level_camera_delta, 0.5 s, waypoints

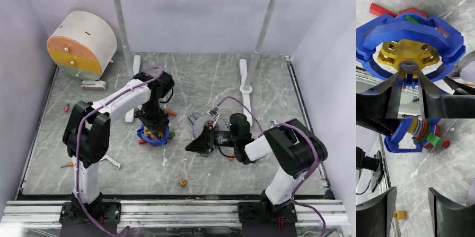R 79 885 406, -95 24 19, 30 78 55, 49. L -41 860 441, 1 100 -4, 77 2 64, 24. Camera 954, 3 86 51, 100 -4 0

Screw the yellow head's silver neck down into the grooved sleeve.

R500499501501500500501 L499518499499500500476
